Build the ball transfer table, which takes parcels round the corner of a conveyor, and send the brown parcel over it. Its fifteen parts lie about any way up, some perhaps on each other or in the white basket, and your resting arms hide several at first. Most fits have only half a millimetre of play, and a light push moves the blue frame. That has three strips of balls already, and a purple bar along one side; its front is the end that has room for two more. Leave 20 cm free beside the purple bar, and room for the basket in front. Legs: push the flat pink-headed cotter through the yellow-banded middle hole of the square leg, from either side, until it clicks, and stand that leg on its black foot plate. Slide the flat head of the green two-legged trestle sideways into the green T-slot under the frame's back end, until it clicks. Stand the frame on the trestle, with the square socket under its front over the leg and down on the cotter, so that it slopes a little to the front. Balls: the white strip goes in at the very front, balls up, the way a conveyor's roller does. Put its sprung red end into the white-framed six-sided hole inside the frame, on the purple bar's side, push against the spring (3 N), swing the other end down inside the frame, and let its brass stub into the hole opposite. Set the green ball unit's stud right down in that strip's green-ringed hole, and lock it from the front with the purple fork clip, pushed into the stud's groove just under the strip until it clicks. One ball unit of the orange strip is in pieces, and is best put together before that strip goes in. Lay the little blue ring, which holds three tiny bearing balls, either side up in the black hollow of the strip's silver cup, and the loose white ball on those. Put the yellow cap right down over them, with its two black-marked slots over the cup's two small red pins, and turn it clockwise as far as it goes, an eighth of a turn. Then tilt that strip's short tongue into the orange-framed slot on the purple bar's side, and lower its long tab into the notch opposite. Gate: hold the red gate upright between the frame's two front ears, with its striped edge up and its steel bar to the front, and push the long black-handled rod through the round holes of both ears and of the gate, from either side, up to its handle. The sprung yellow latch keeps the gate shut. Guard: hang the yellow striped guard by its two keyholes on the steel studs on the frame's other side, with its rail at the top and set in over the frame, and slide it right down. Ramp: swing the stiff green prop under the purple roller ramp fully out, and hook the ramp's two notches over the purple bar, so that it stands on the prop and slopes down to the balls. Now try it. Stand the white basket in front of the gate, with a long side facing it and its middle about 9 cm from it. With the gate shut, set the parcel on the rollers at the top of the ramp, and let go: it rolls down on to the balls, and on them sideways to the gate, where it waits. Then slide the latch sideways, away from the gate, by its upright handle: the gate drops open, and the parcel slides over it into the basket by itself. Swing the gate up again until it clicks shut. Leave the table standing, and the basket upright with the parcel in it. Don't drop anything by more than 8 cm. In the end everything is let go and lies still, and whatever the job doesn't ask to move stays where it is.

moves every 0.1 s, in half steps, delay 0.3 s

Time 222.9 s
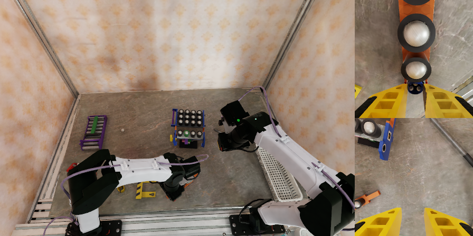C551 R555664349495595530598499519024 L501701313498600500561501421018

L496504499
L497504497
L496504499
L496504499
L497504497
L497504497
L497502497
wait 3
L498500499500500500514
L498500499500500500509
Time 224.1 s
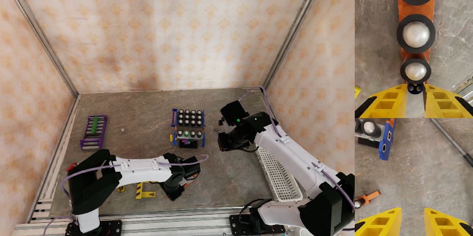C551 R555664349495595530598499519024 L501702313498600500561501421018

L498488499500500500508
L498474499
L498460499
L498448499
L491432514501490498515
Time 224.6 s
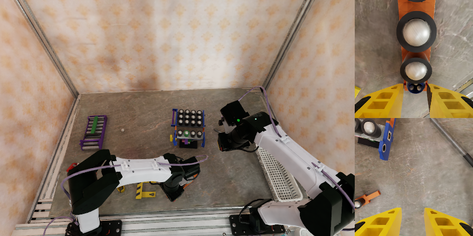C551 R555664349495595530598499519024 L500702313498600500561501421027

L486420529502478494515
L473430546502464494508
L463446551504454495500
L457464549501450496500
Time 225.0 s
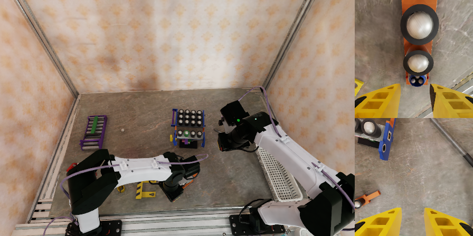C551 R555664349495595530598499519024 L499699313496600499563502422037

L457470549501450498500
L455474549501450498500
L455476549501448498500
L455476549501448496500
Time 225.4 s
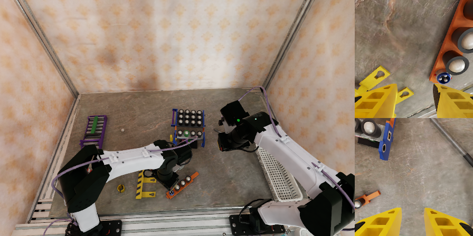C551 R555664349495595530598499519024 L494695322498600499579501439041

L457476549503448497500
L457478549503448497500
L459478550503450497500
L460480554503448499500
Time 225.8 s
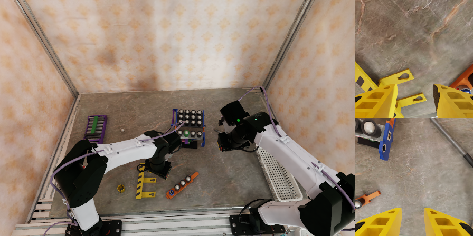C551 R555664349495595530598499519024 L486695331498600499593502463041

L461480557503448499500
L462482559503448499500
L462486555500448500500
L460490554498448499500
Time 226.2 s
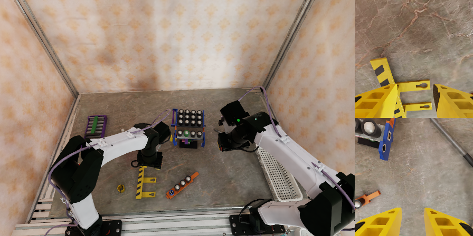C551 R555664349495595530598499519024 L478694340498600499599501490041

L460488554498448499500
L460488554498448499500
L460488554498448499500
L460488552498448499500
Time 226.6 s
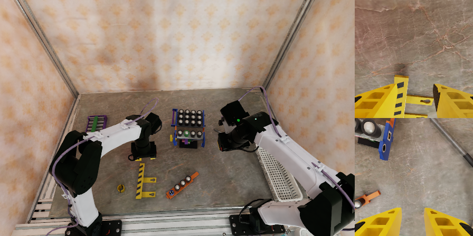C551 R555664349495595530598499519024 L471694349499600500598501517041

L458488552498448499500
L458488552498448499500
L458488552498446499500
L458490552498446499500
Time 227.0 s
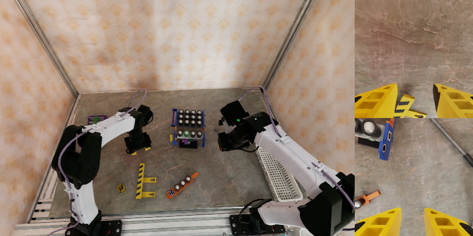C551 R555664349495595530598499519024 L463695360500600500589500546041

L459490550496446499500
L459490550496446501500
L459490550496446499500
L458490547496446499500
